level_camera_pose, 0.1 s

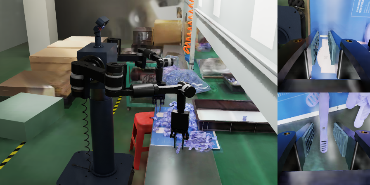R 224 834 1422, 0 100 -1, 95 0 -32, 33. L 140 838 1928, -1 100 0, 100 1 -5, 15. Base. Camera 856, 0 34 94, 100 0 0
R556709606500600499595500468033 L535709732499600500600501495015 B500500500

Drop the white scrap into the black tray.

R556709606500600500595500469035 L535710732499600500600501495016
